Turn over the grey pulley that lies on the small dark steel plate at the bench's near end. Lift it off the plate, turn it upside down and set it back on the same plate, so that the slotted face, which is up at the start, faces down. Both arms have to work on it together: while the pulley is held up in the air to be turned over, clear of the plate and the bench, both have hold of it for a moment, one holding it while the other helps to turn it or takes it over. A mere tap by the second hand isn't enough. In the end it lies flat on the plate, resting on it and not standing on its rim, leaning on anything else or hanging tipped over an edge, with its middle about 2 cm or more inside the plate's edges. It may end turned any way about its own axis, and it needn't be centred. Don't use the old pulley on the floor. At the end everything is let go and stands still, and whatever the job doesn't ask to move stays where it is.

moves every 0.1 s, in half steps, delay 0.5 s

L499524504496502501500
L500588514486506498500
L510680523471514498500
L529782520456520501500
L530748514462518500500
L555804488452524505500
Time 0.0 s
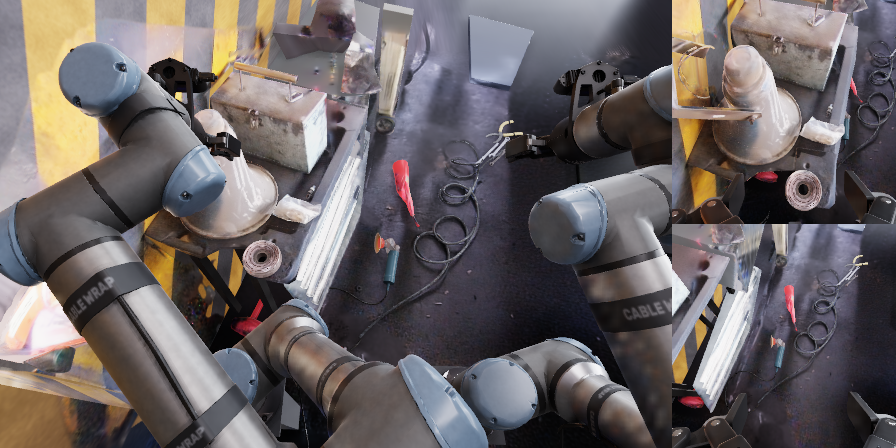C559 R592630362502587549600500497088 L439632365502588547600500496088

L548728483464518503500
L569770451457524509500
L556704455467518507500
L570732425461524510500
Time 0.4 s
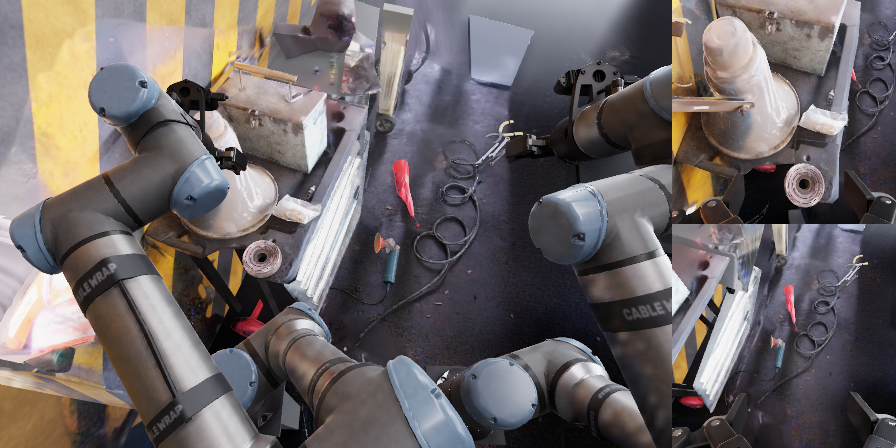C559 R592630362502587549600500497088 L439650368504593538600499491088

L573726406461524512500
L558676418469520511500
L547642426475516510500
L531588449485510506500
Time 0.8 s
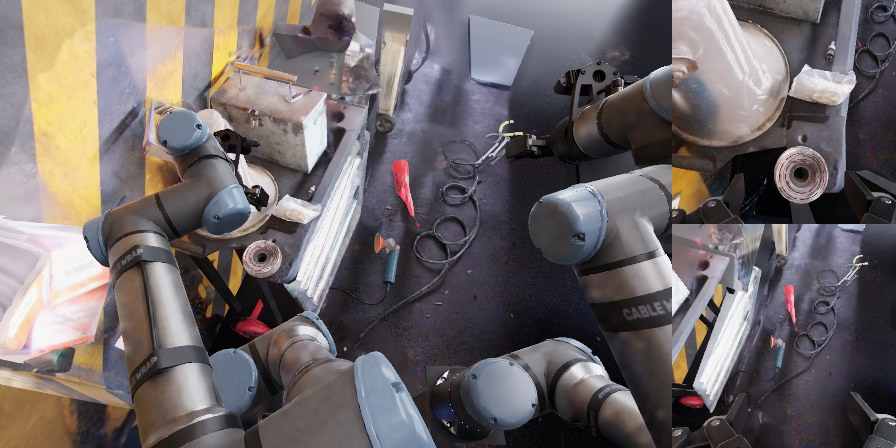C559 R592630362502587549600500497088 L445682366505598520598498483088

L517552467490506503500
L509528482494504503500
L505514491
L501508496
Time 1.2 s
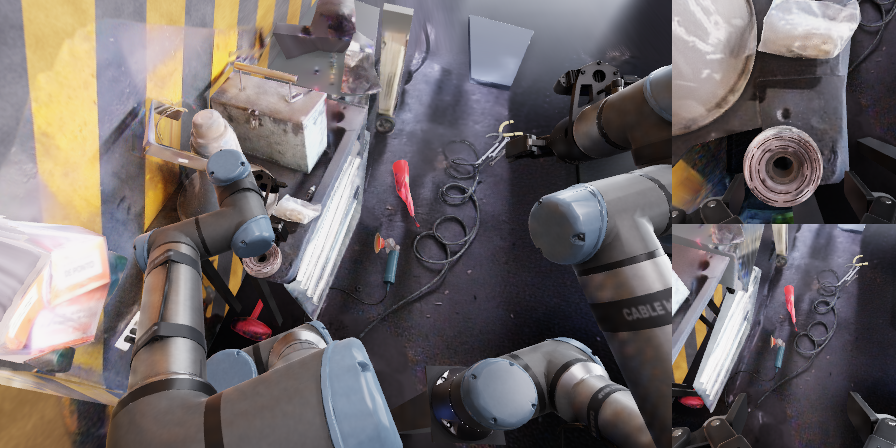C559 R592630362502587549600500497088 L453707357502600505597499474088

L502504498
hold
hold
hold
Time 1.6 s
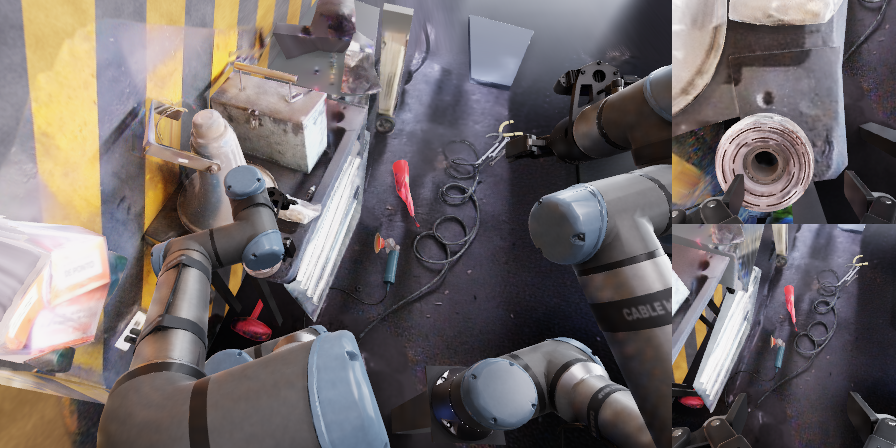C559 R592630362502587549600500497088 L456716352500600500596500471088

hold
hold
L500504502502500500466
L500508502502500500466
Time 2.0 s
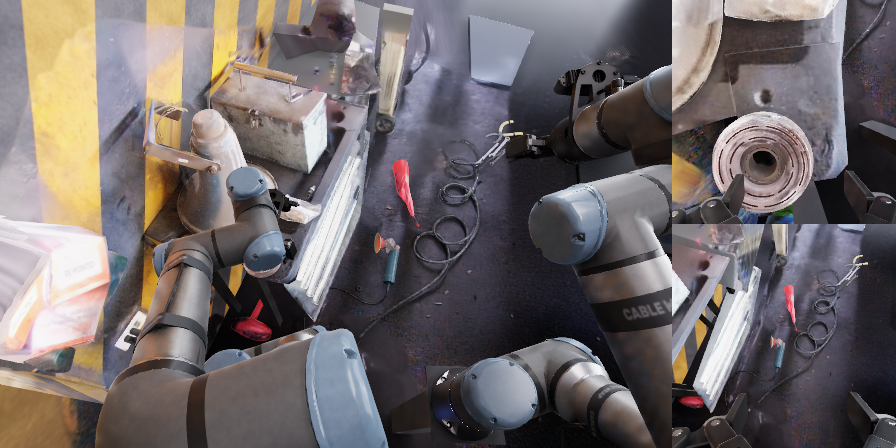C559 R592630362502587549600500497088 L456716352500600499595500470088

L500512502502500500466
L500516502
L500518502500500500481
L500518502500500500495
L500518502
L500518500
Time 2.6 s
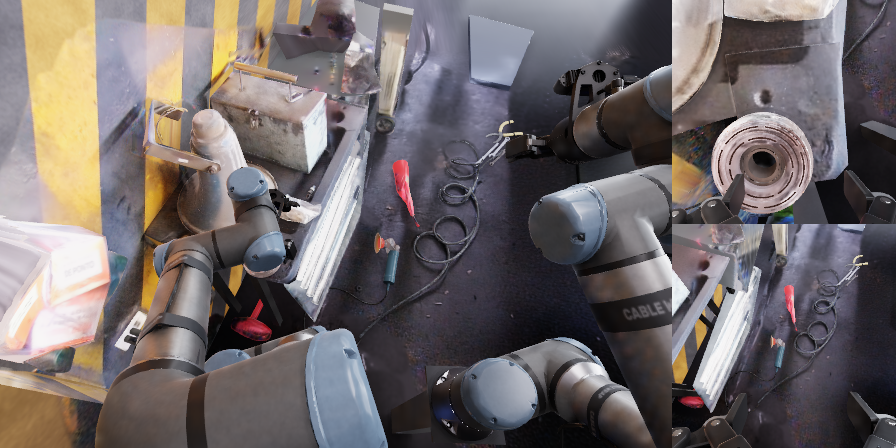C559 R592630362502587549600500497088 L456717352500600500595500470081

L500518500
L500518500
L500516500
L500516500
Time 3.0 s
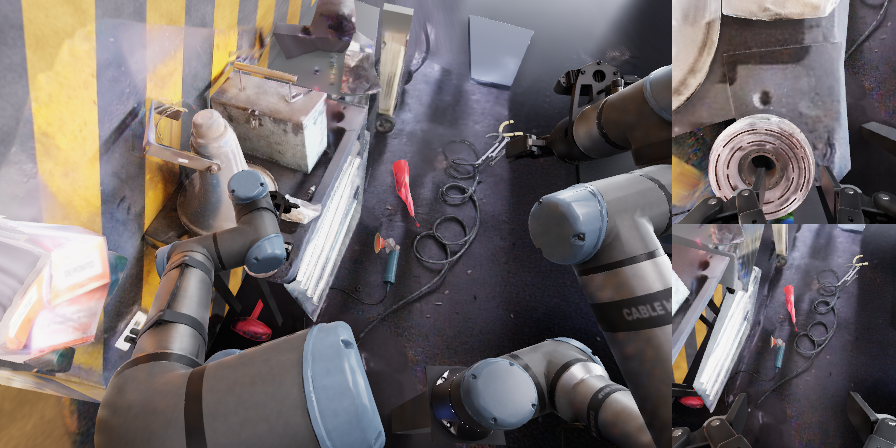C559 R592630362502587549600500497088 L456719352500600500595500470054

L500514500
L500512500
L500510500
L500508500
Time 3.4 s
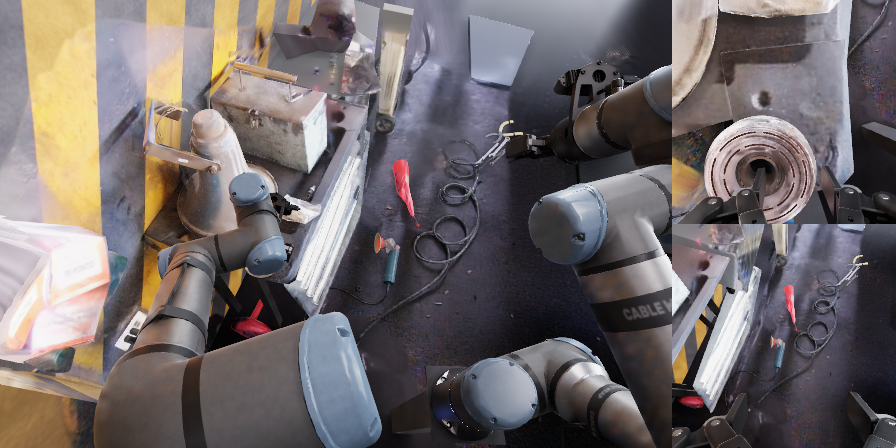C559 R592630362502587549600500497088 L456721352500600500595500470054

L500508500
L500506500
L500504500500500500460
L500504500500500500460
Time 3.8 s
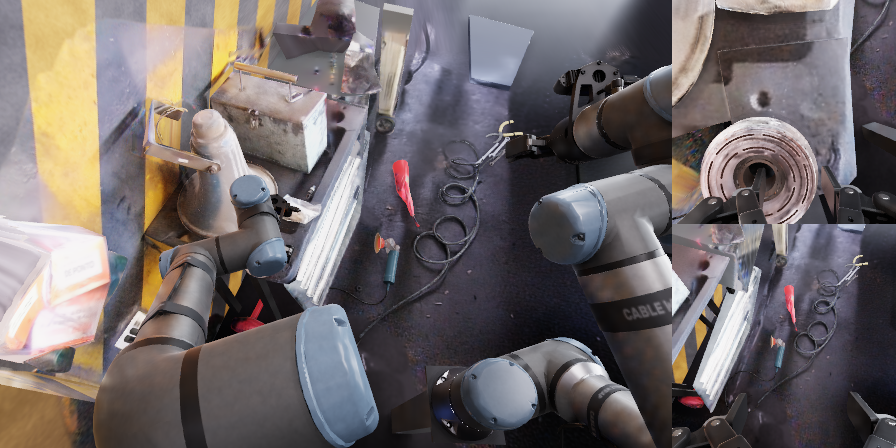C559 R592630362502587549600500497088 L456722352500600500595500470054

L500502500500500500460
hold
L500500500500500500460
L500498500500500500460
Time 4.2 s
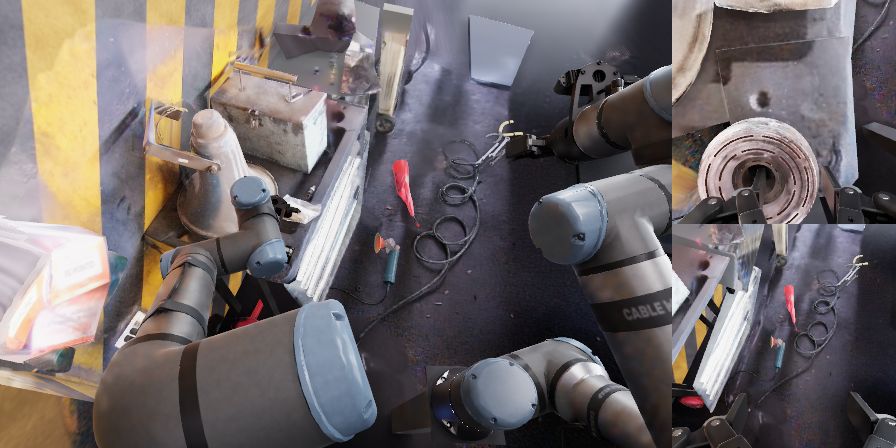C559 R592630362502587549600500497088 L456723352500600500595500470054

L502490500497498492460
L504480499496498484490
L510462500493498469490
L515444504491498457490
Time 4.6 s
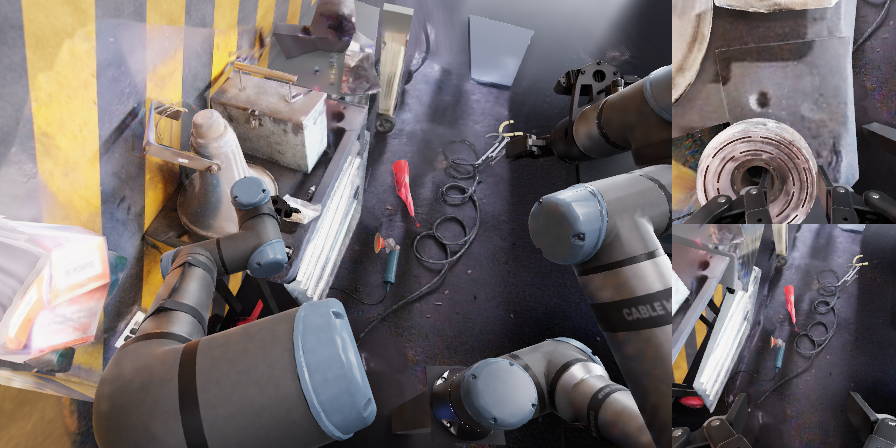C559 R592630362502587549600500497088 L456724352500600500595500470044

L524424509490496447490
L532408511489496441490
L545388515488496437490
L555372518488496437490
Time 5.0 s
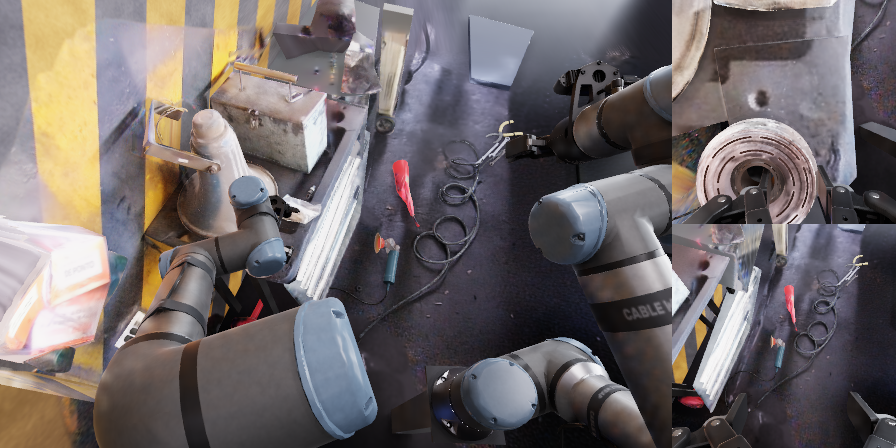C559 R592630362502587549600500497088 L457723352502600499596497471044

L564360521486494435490
L570354522486494435490
L574354523486494435490
L576354523486494435490
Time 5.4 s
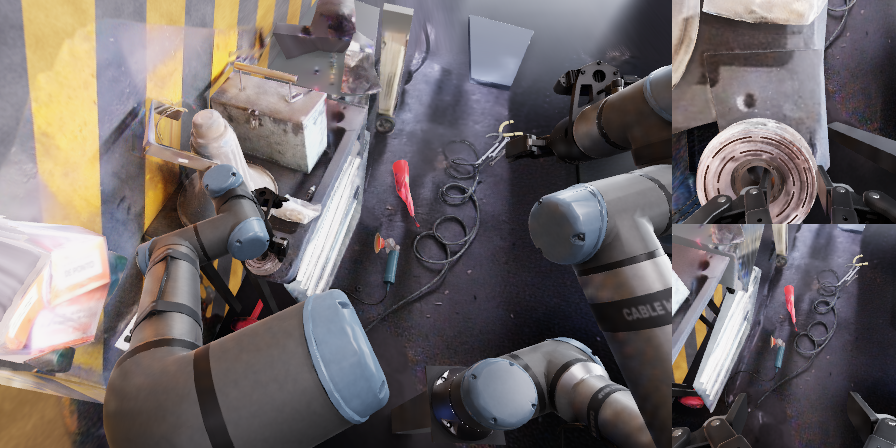C559 R592630362502587549600500497088 L459716352523597494593477472044

L579354525486496435490
L579354525486496435490
L581354526486496435490
L581354526486494435490
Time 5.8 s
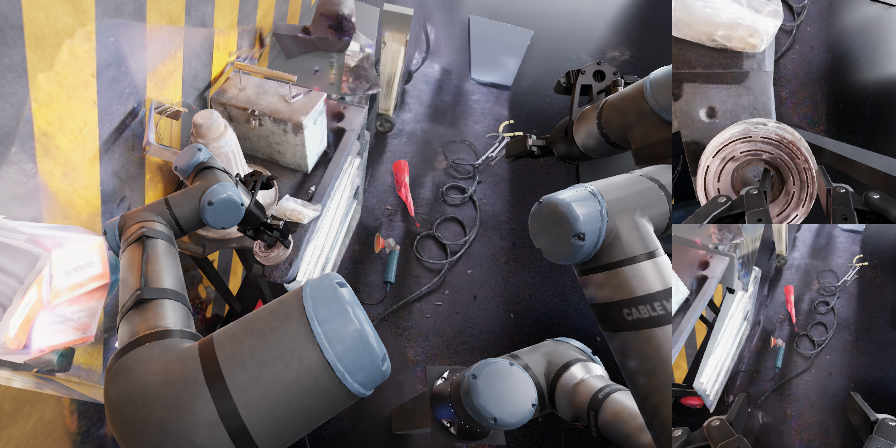C559 R592630362502587549600500497088 L468698354551586489582448477044

L583356526486494435490
L583356526486494435490
L583356526486494435490
L583356528486494437490
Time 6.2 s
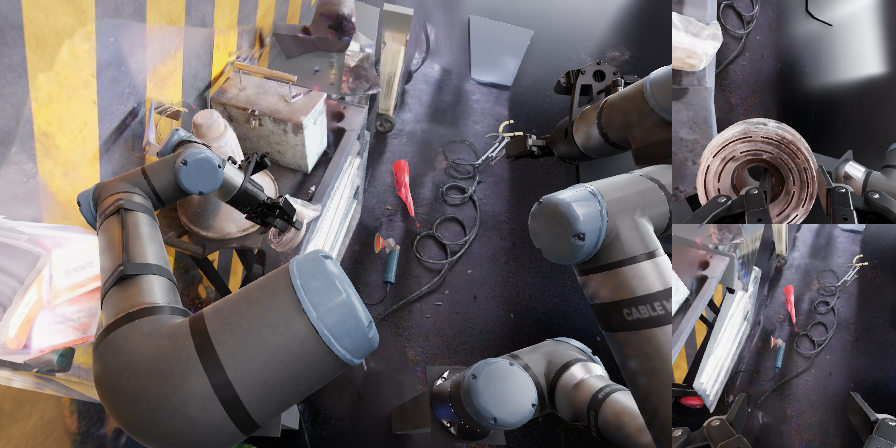C559 R592630362502587549600500497088 L476684356569571485568429481044

L583358528486494437490
L583358528486494437490
L579366527486494435490
L573376525486494435490
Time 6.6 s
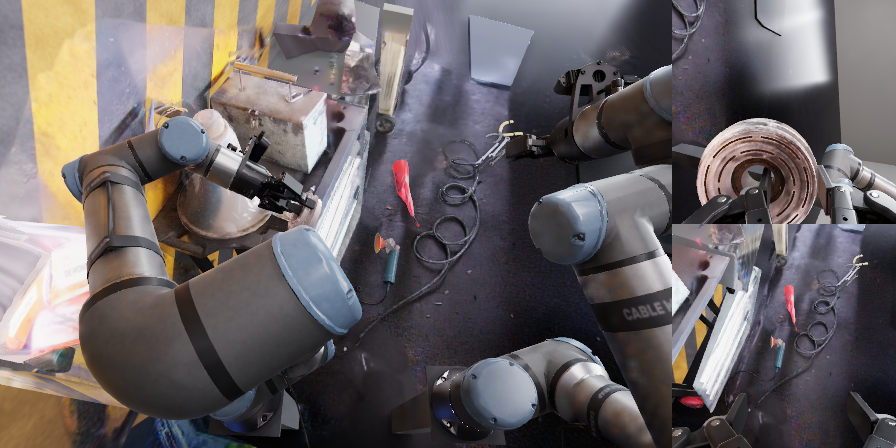C559 R592630362502587549600500497088 L486667359586548483547413487044

L564392523486494435490
L554404520486494437490
L543422518488494445490
L533436515489496453490
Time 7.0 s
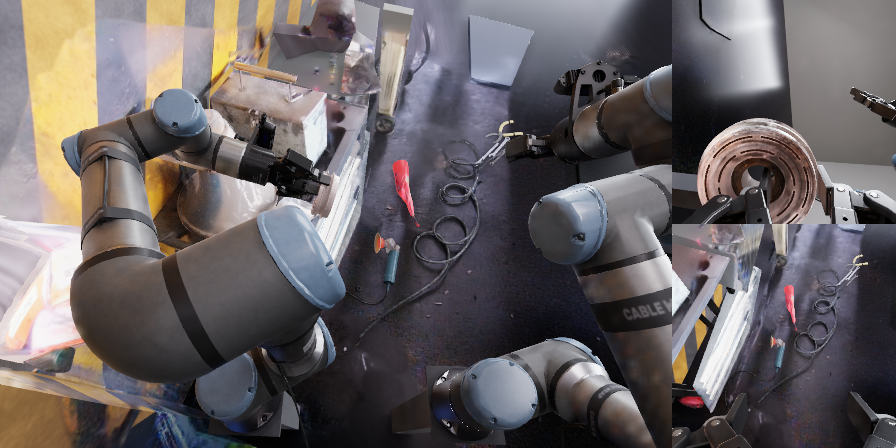C559 R592630362502587549600500497088 L497650362596523483522403493044

L522456511491496467490
L513472508495498479490
L507484505496498488490
L503490504
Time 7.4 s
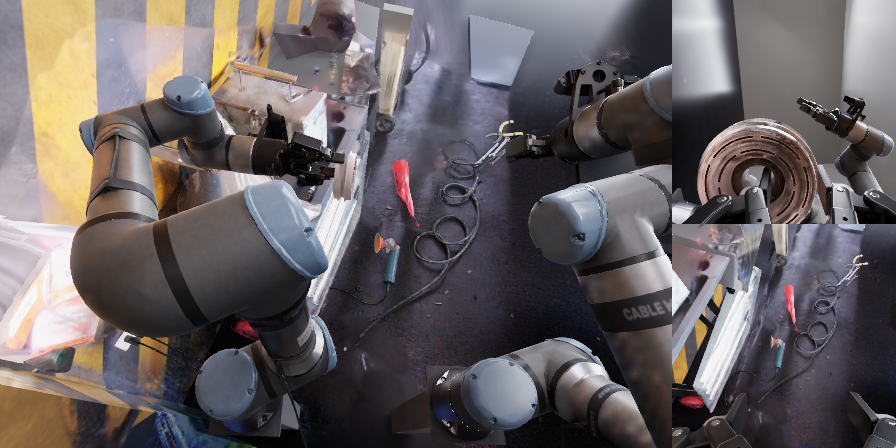C559 R592630362502587549600500497088 L505637364599495484495400499044

L502494502
L500496500
hold
hold
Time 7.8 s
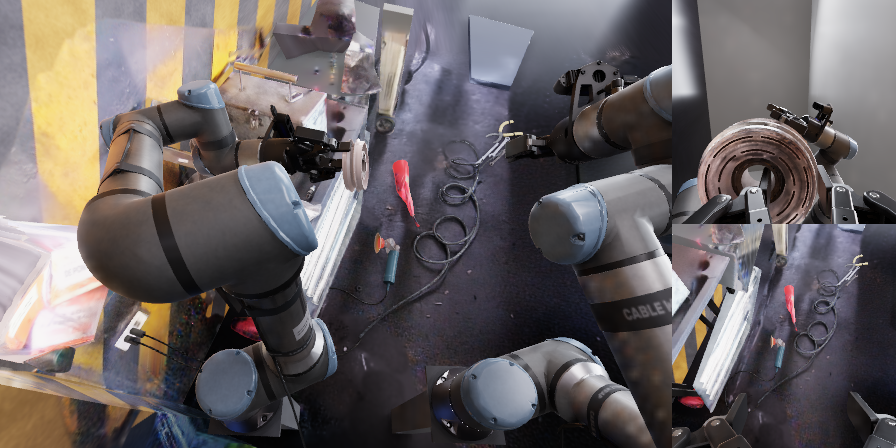C559 R592630362502587549600500497088 L508631366597479486479402503044

hold
hold
R494502503500500502500
R480506513501500508500
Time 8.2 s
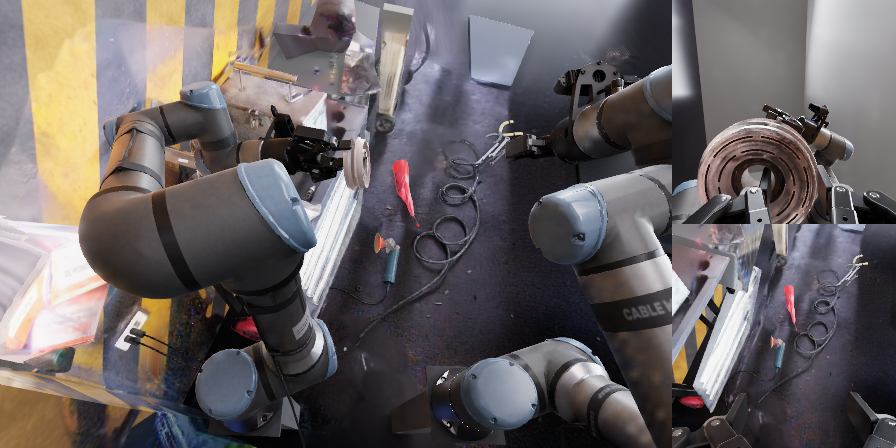C559 R592630362502587549600500497088 L508630366596477487478403503044

R456514531503502518500
R425524550503502532500
R395534566503502544500
R367540581502502556500
R343544588502500566500
R325544589501498575500
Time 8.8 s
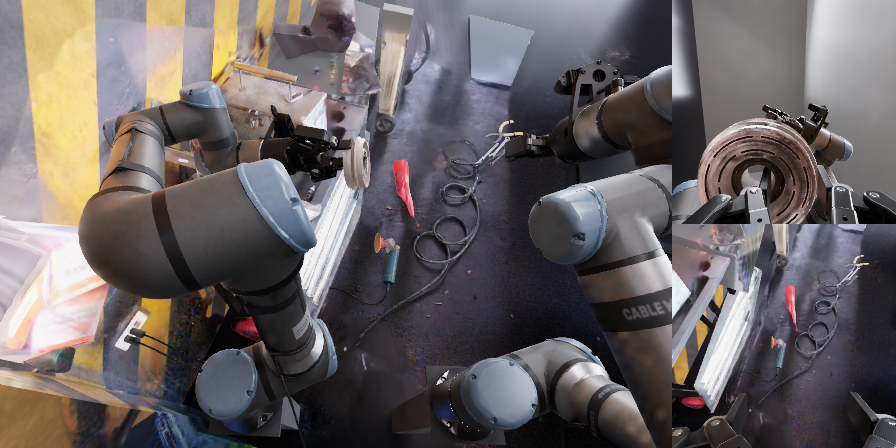C559 R590630363500587550600502496088 L508630366596477487478403503044

R314542583498496583500
R309540571495492588500
R308534553491488590500
R315530534487484591500
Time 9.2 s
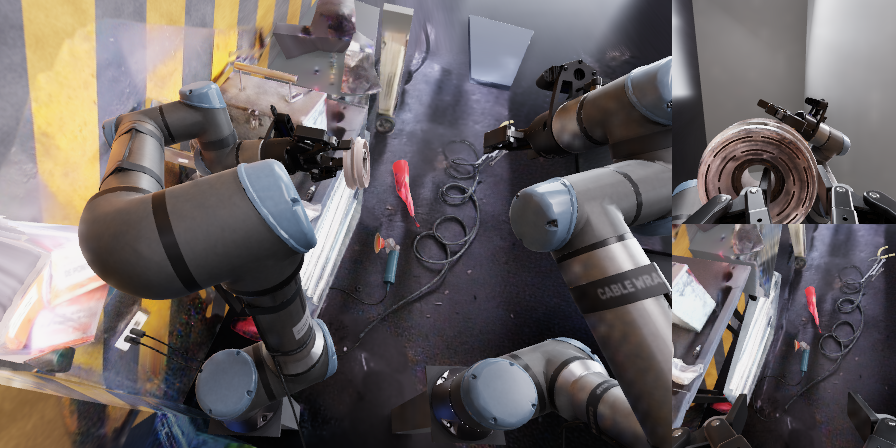C559 R577634371484585551598521496088 L508630366597478486478403503044

R326524510485480589500
R342520485483476586500
R361516462480472580500
R382512443479468574500
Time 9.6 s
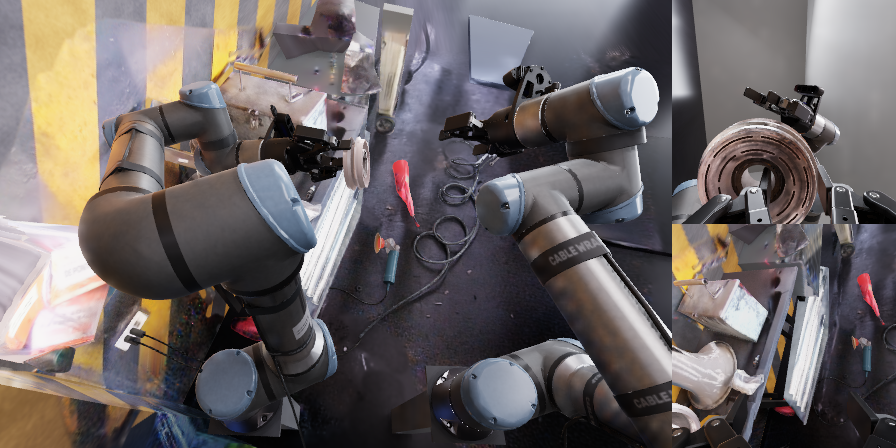C559 R557638380459576550587549497088 L508630366597478486478403503044

R402510428480466566500
R423510419480466558500
R440510414481466549500
R457510417484470541500
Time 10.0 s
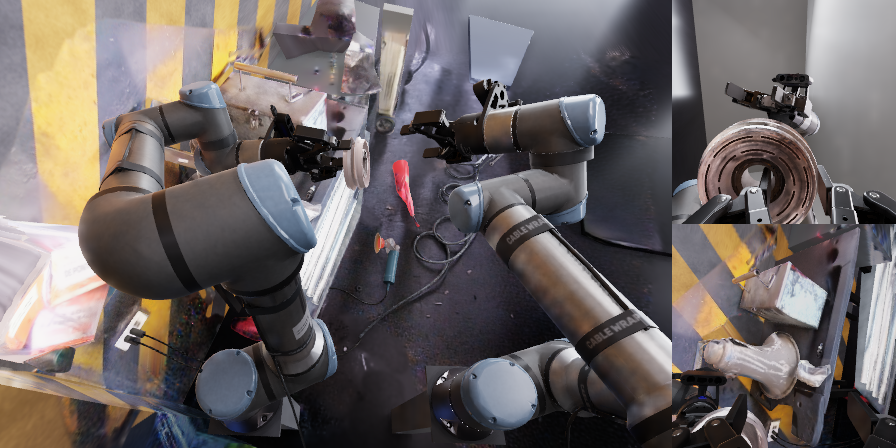C559 R536641383430557543563578499088 L508630366597478486478403503044

R471508428487474532500
R481506444489480522500
R490504463494488513500
R495504479495492507500
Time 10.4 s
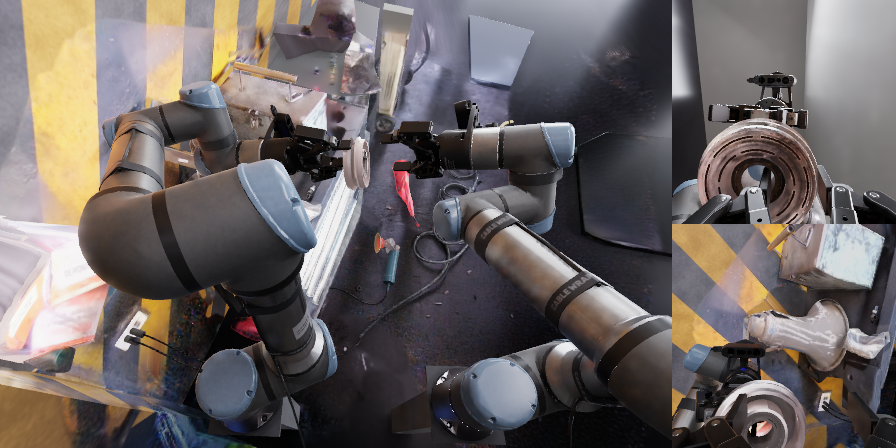C559 R523642375411537528538592499088 L508630366596477486478403503044

R499502490
R499502496
hold
hold
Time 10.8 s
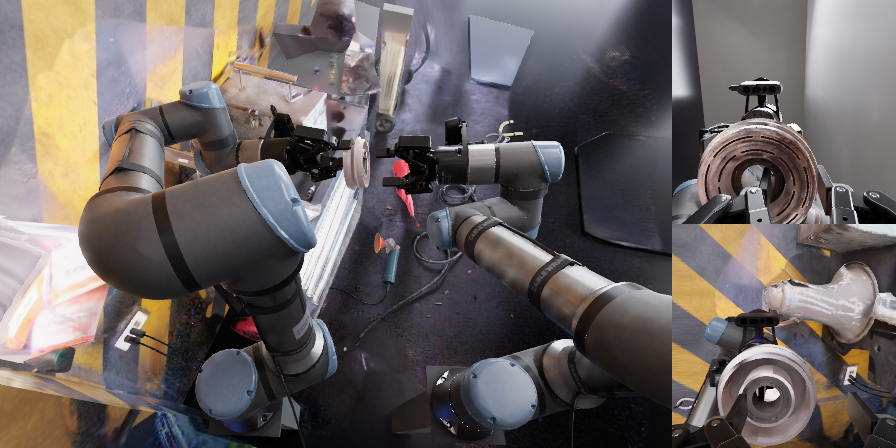C559 R518643367404525516525597497088 L508630366596477486478403503044

hold
R496502501500500500467
R494504501500502500467
R490504501502502500467
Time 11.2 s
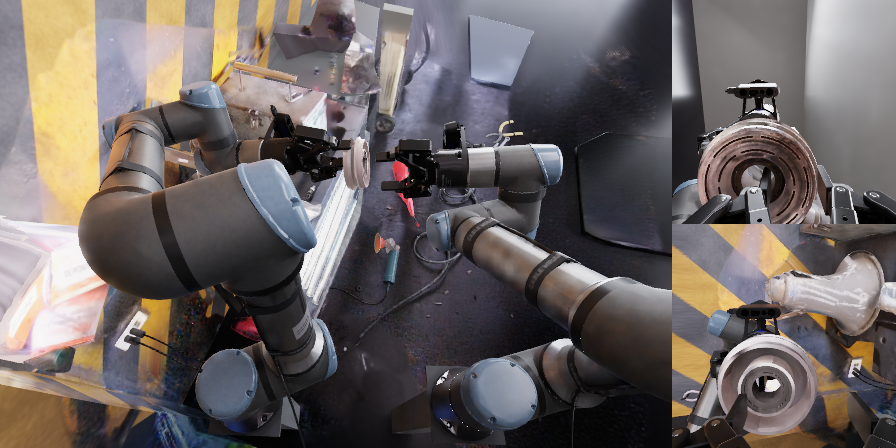C559 R518643365404523513523597496088 L508630366596477487478403503044

R486504502
R486504502500500500481
R484504504
R488504502
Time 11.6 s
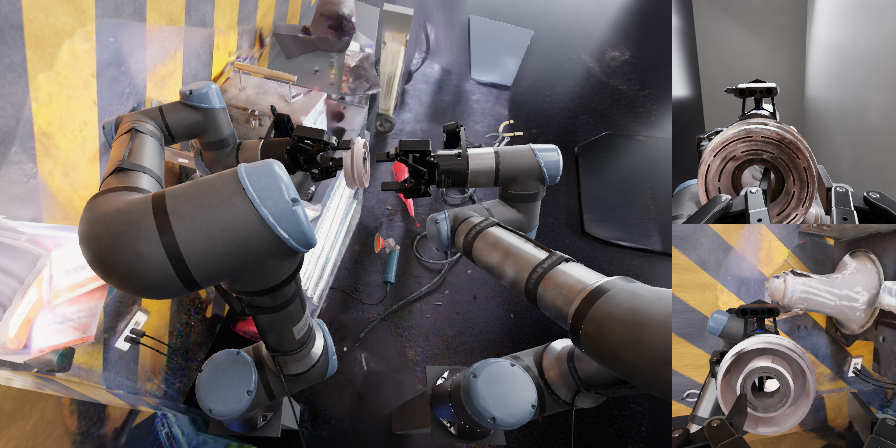C559 R518643365404523513523597496088 L508630366596477487478403503044

R488502504
R488500502
R488500502
R488500502
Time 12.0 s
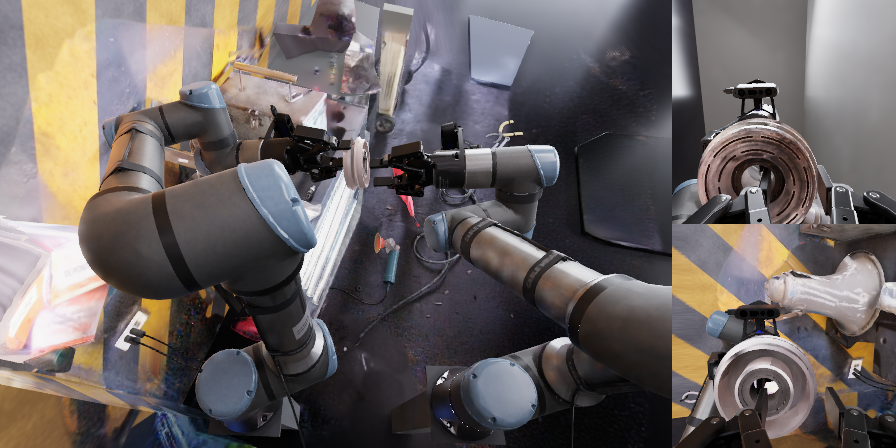C559 R517644365404523513523597496055 L508630366596477487478403503044

R490500501
R490500501
R492500501
R490500501
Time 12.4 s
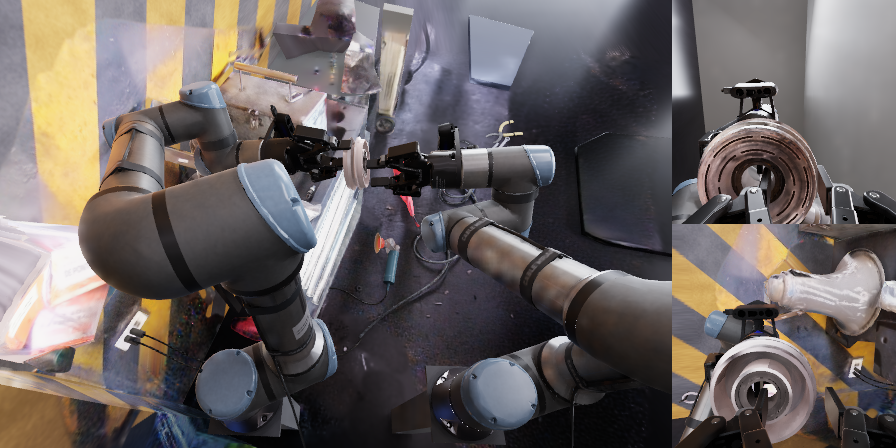C559 R515645365404523513523597496054 L508630366596477487478403503044

R490500501
R490500501
R492500501
R492500501
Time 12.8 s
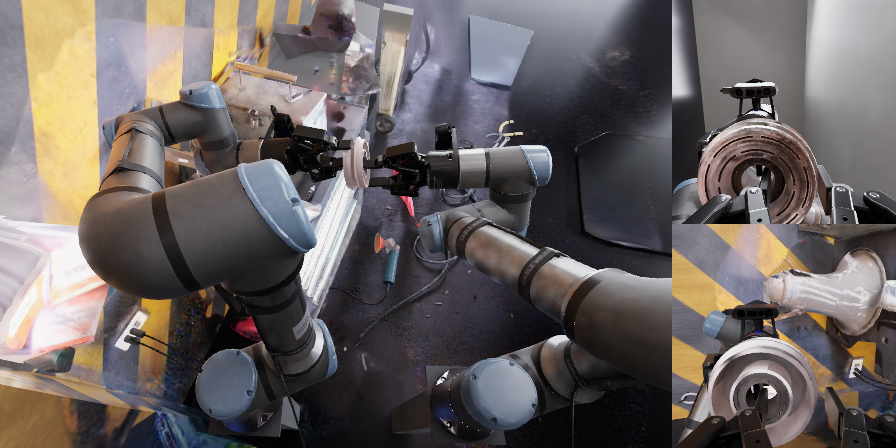C559 R514645365404523513523597496054 L508630366596477487478403503044

R492500501
R492500501
R492500501
R492500501
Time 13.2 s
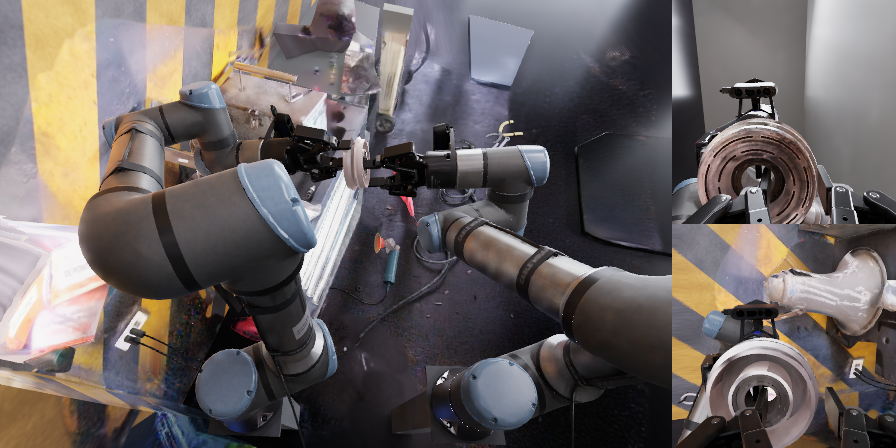C559 R513645366404523513523597496054 L508630366596477487478403503044

R494498501
R494498501
R496498501502500502460
R496498501502500502460
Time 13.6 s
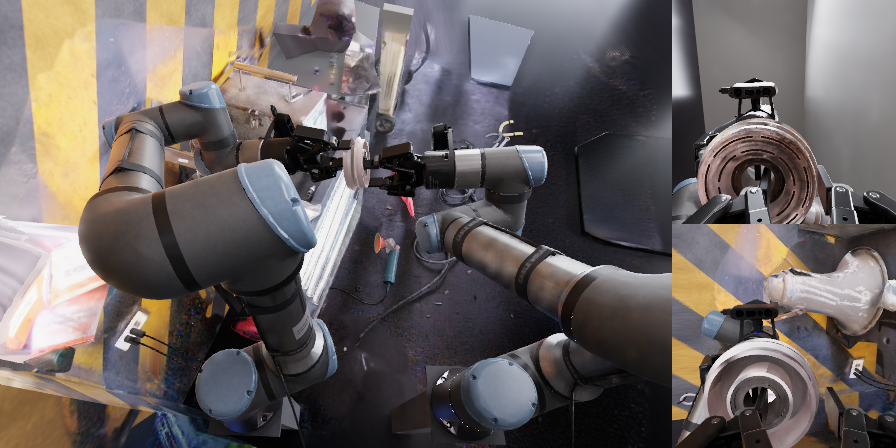C559 R512645366404523513523597496054 L508630366596477487478403503044

R498498502502500500460
R498500500
R498498500500500500460
R500498500500500500460
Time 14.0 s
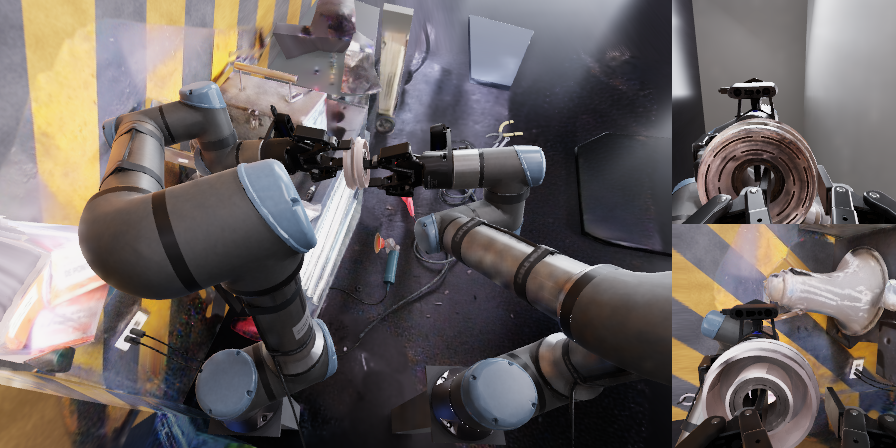C559 R512645366404523513523597496054 L508630366596477487478403503044

R500498500500500500460
hold
L500500500500502500514
L500500500500502500510
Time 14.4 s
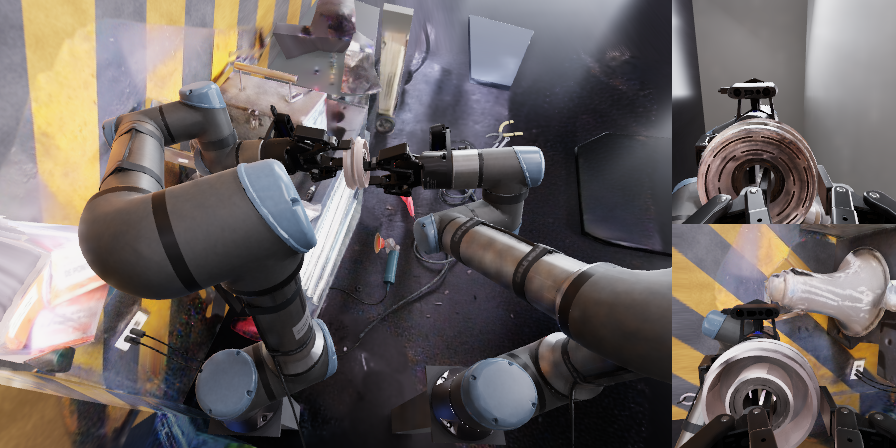C559 R511645366403523513522597496044 L508630366597477487478403503044

L498500500500502500510
L498500500500500500510
L488502502502500500506
L479506505
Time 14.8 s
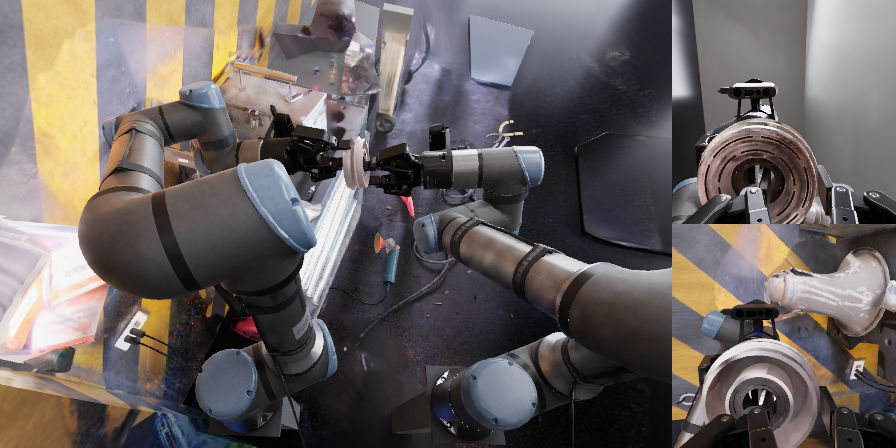C559 R511645366404523513523597496044 L508630366597478487478403503044

L471508506
L467508507
L468500503501500508500
L470492501502500516500
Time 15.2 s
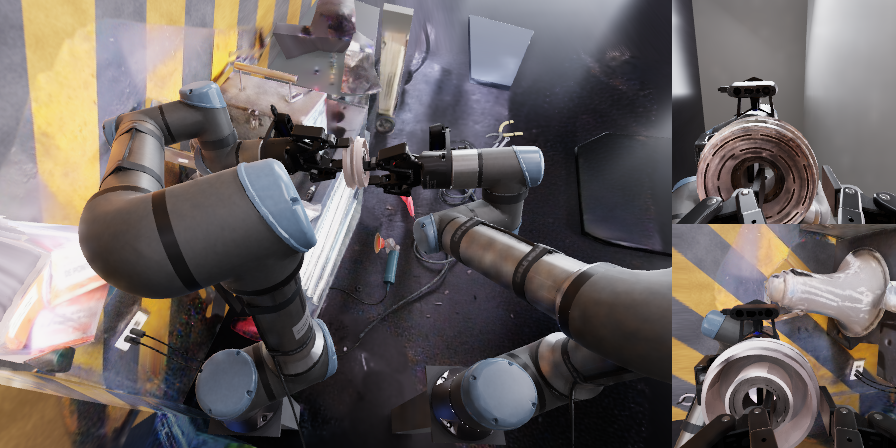C559 R511645366404523513523597496043 L508630366596477486478403504054

L472478492505500532500
L475464484507500545500
L475448471508500555500
L476436461509498561500
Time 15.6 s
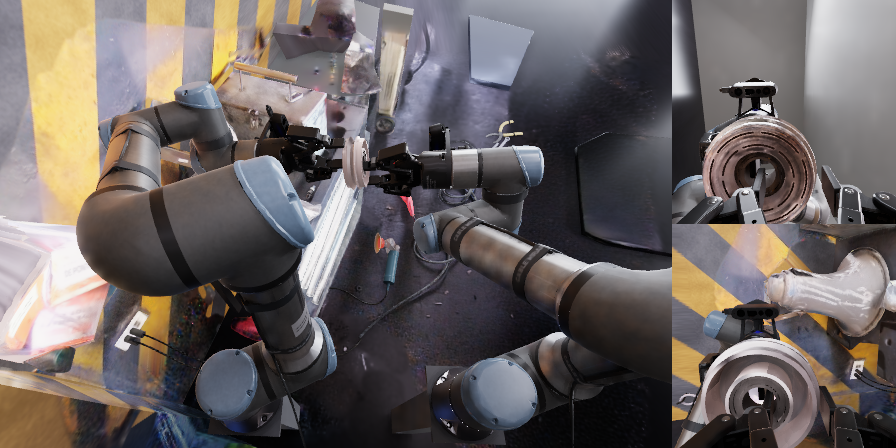C559 R511645366404523513523597496043 L505631366596477486478403503054

L478428451510498563500
L479422444510498565500
L483420440510498565500
L484420438510498567500
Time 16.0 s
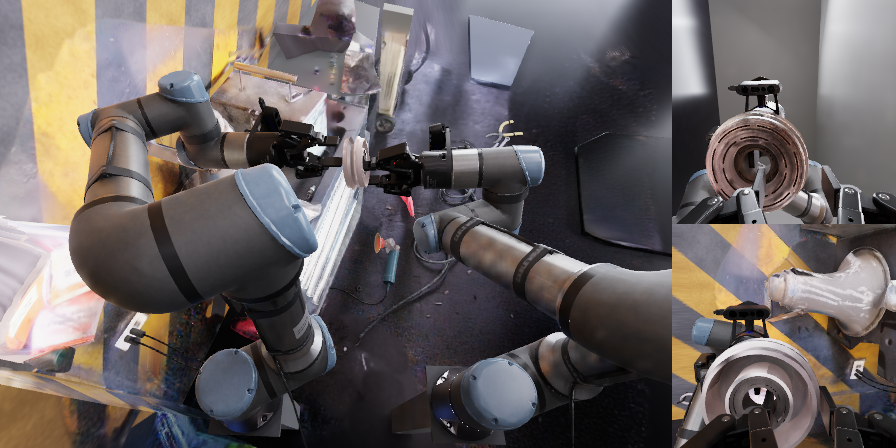C559 R511645366403523513523597496043 L501628365598491485491400501054

L486420435510498567500
L486420433510498567500
L488420433510498567500
L488420431510498567500
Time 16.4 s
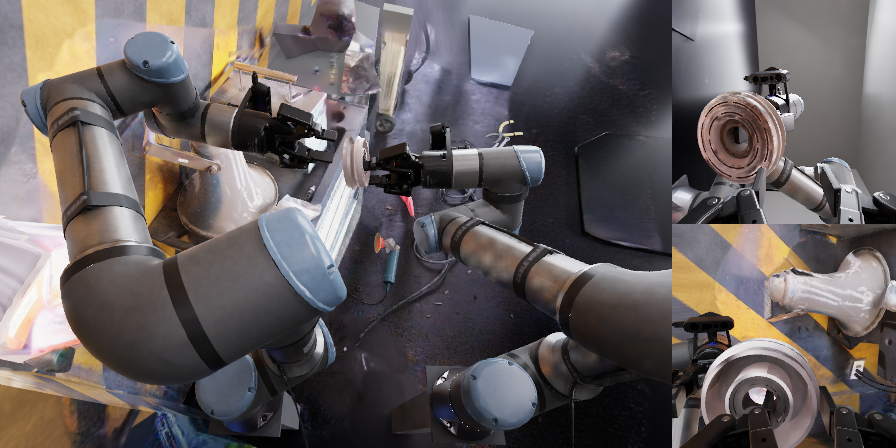C559 R511645366403523513523597496043 L499620360598514485514401498054

L490420431510498567500
L490420431510498565500
L490426437510498565500
L491432443510500565500
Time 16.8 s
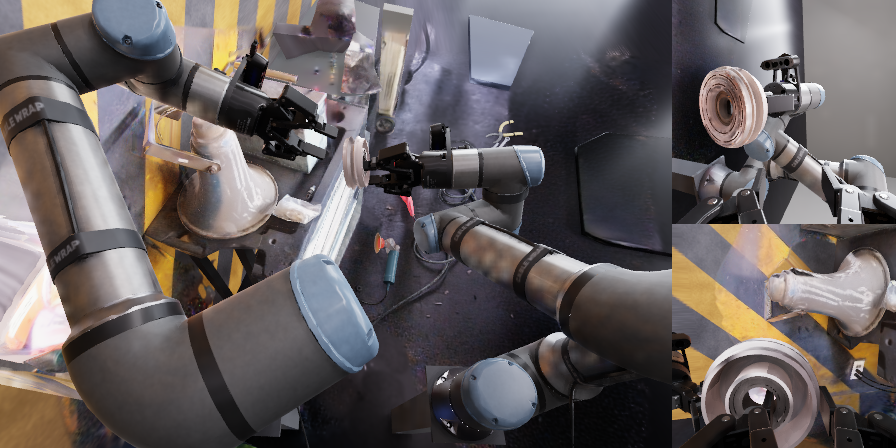C559 R511645366404523513523597496043 L497610351589544487544410494054

L493444453511500557500
L492454463510500551500
L494468475507500535500
L496480484505498521500
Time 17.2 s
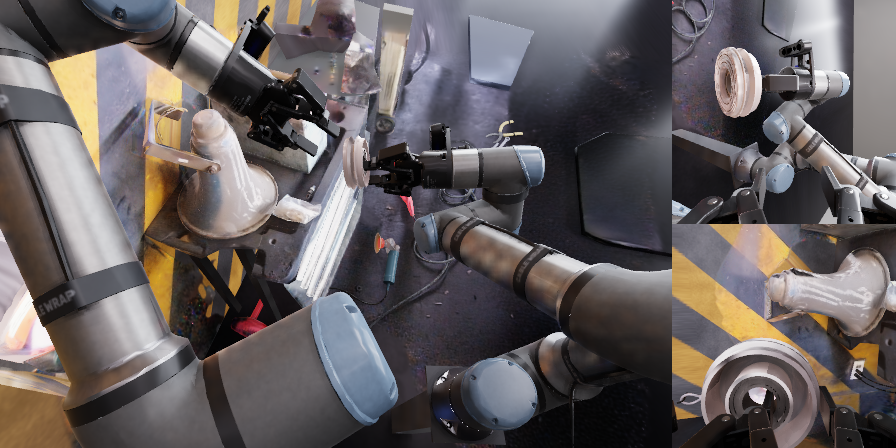C559 R511645366404523513523597496043 L496602344575565488564424491054

L499488492504498512500
L499494496501500506500
L500496498
hold
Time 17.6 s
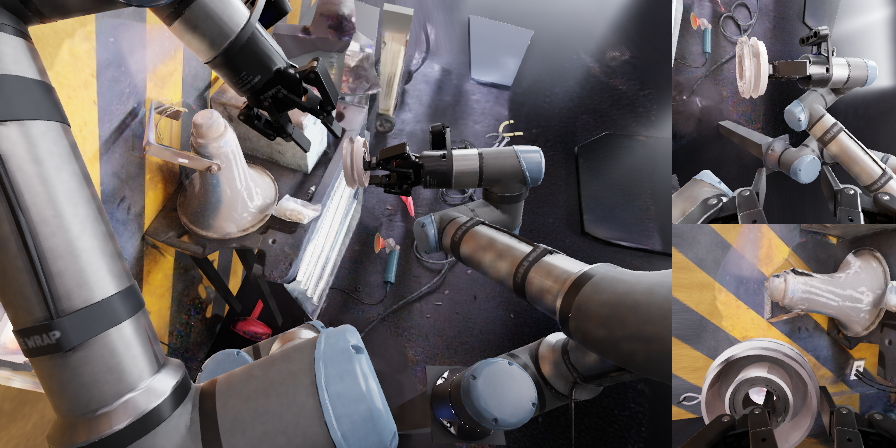C559 R511645366404523513523597496043 L495595338557582491581442488054

hold
hold
R495506505498500498490
R478520517493502493490
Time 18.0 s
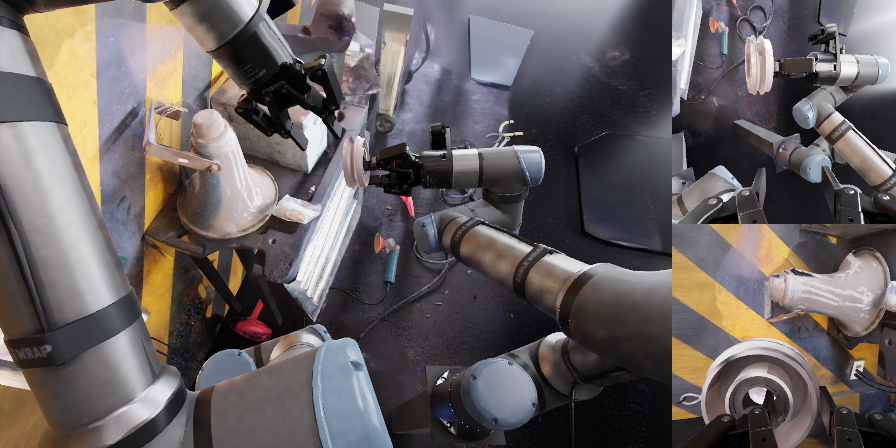C559 R511645366404523513523597496043 L495593337551585492585448488054

R455544535486504486490
R427574553478504475490
R399608566472504462490
R373644570466504449490
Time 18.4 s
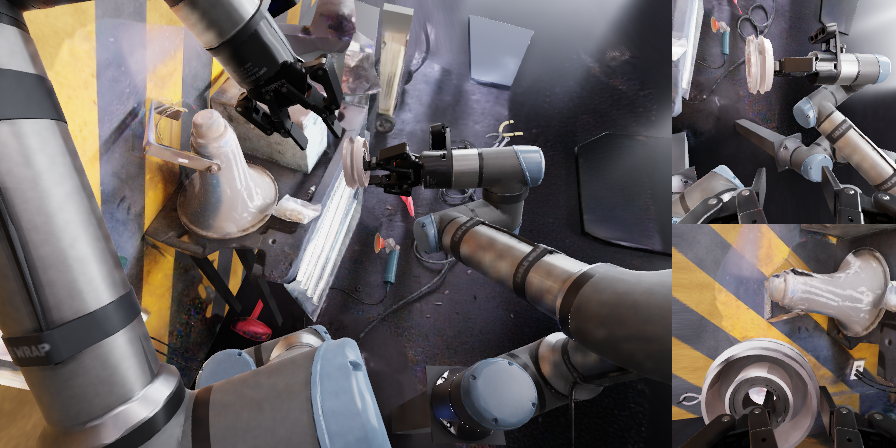C559 R511645366404523513523597496043 L495593337551586492585449488054

R353678561466502434490
R345708544466500420490
R380668524474498435490
R383680504479494426490
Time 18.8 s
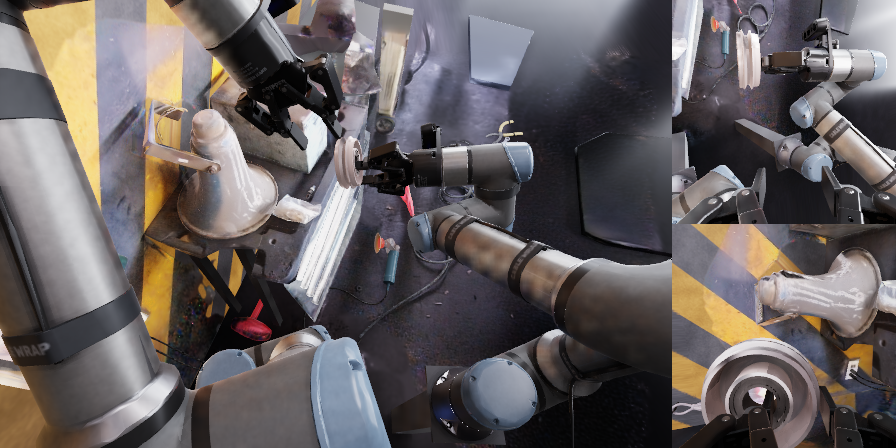C559 R507650370405528513527596491043 L495593336551586492585449488054

R392686482484490420490
R397698463488484407490
R407702445495478398490
R425688432500472395490
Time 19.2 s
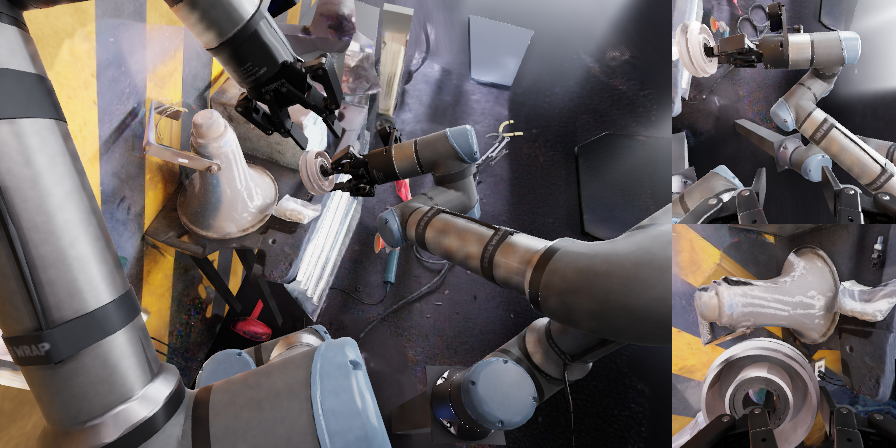C559 R490669378415552508550584477043 L495593337551586492585448488054

R444666426507468398490
R461636427510466407490
R474606435514466419490
R484576448514470433490
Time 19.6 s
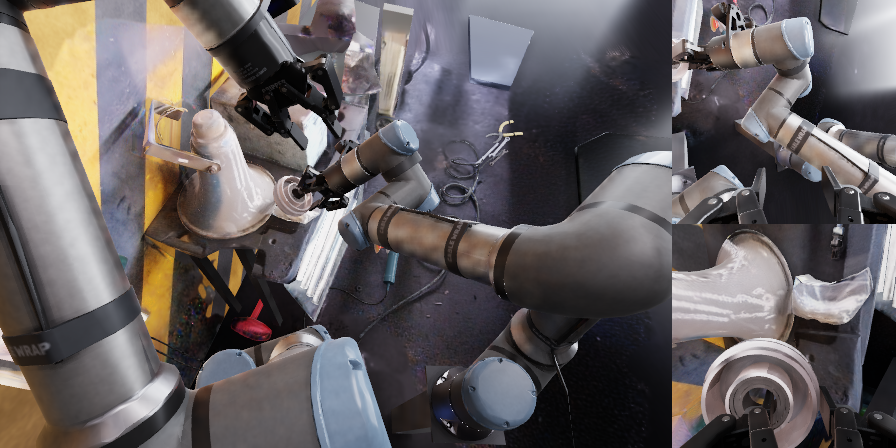C559 R477692377437577500574561473043 L495593337551586492585448488054

R490550463511476452490
R494528477507484469490
R498514486505490481490
R499506494502496490490
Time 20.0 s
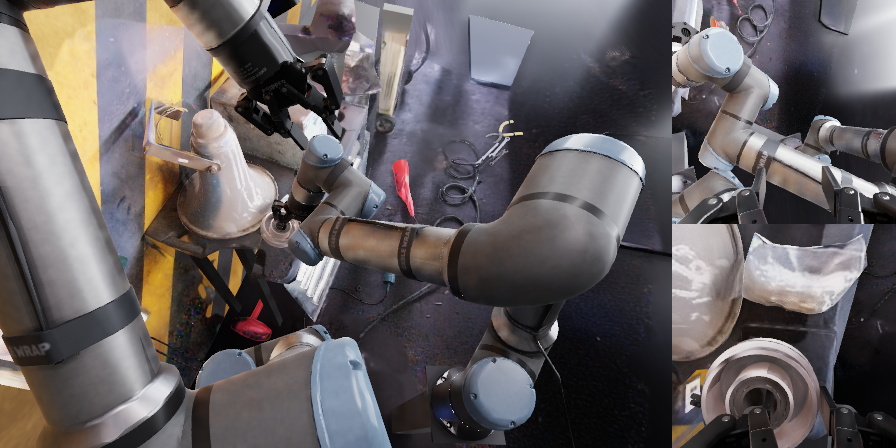C559 R469713368474597496596525484043 L495593337551586492585448488054

R499504496
hold
hold
hold
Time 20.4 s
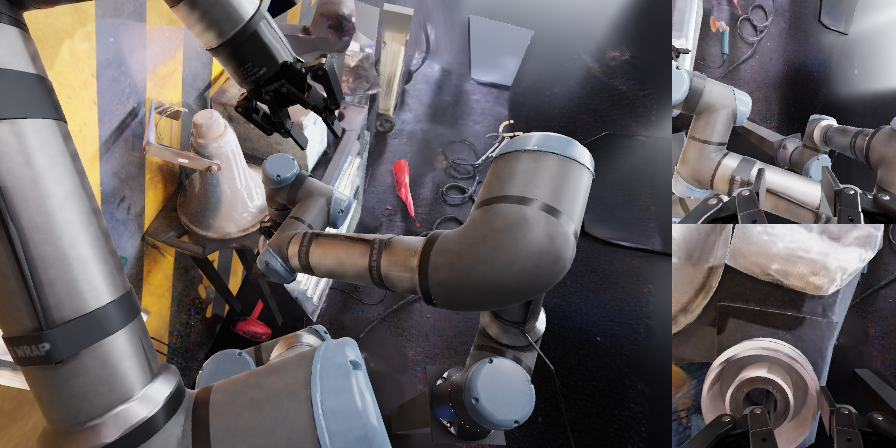C559 R467721363497600499600503495043 L495593337551586492585448488054

hold
hold
hold
R500500502
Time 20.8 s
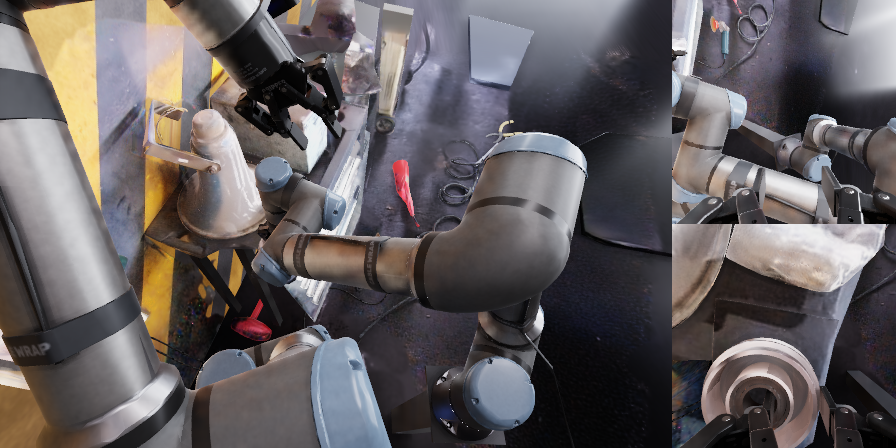C559 R467721362500600499600500496043 L495593337551586492585448488054

R500502502
R500504502
R500504500
R500506500
R500506500
R502508500
R502508500
R502508500
R502508500
R502508500
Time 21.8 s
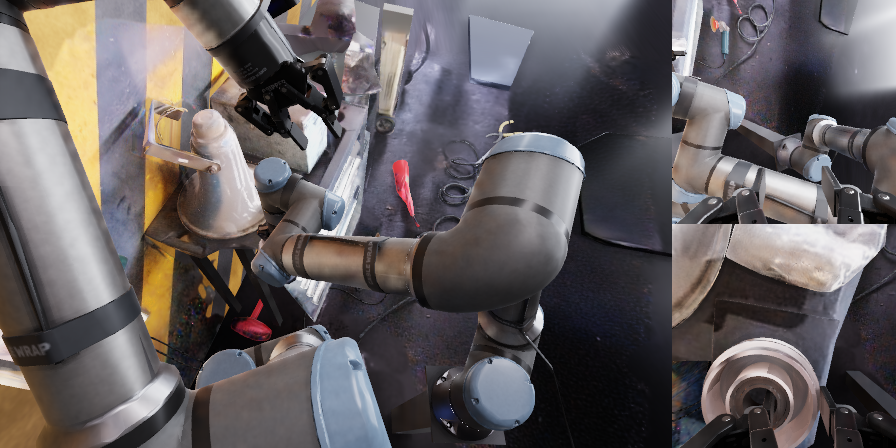C559 R467722363500600500600500496043 L495593337551586492585448488054

R502508500
R502508500
R502508500
R502508500
